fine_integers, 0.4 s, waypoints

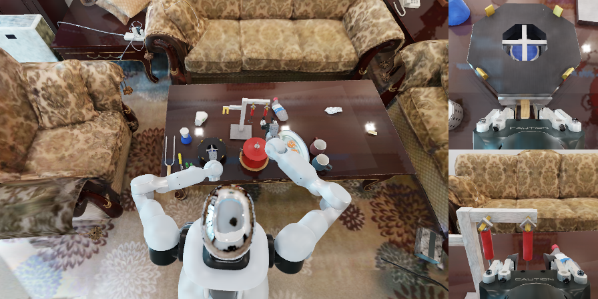R 763 -206 283, 92 3 -38, 3 -100 1, 43. L 539 104 37, 46 7 -88, 15 -99 0, 29. Camera -91 8 1405, 48 2 -87, 6 -100 1
76317,-20606,28333,-26018,-474,-17383,4267,53904,10410,3664,-30038,-2298,-7480,2875

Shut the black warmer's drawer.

76505,-20500,28929,-25894,-428,-17474,4209,54096,10440,3860,-30017,-2316,-7581,2860
